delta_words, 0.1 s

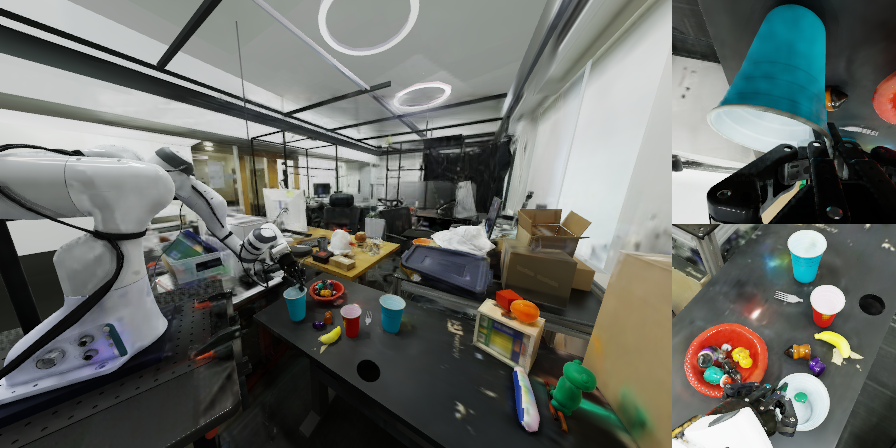R -149 440 737, 56 68 -48, 53 15 83, 7. Camera 559, 0 21 98, 100 1 0

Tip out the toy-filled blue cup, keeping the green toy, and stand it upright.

R left 2 down 8 near 3 tipaway 1 cw 2 tipleft 1 close 7
